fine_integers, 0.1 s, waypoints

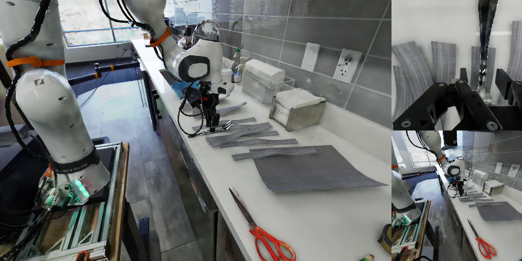R 475 135 32, 0 0 -100, -7 100 0, 42. Camera 275 -537 475, 16 82 -55, 97 -22 -4
47486,13505,3238,-1095,31386,-66,4181

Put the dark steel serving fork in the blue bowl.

47690,13972,2443,-1193,31399,-23,4163
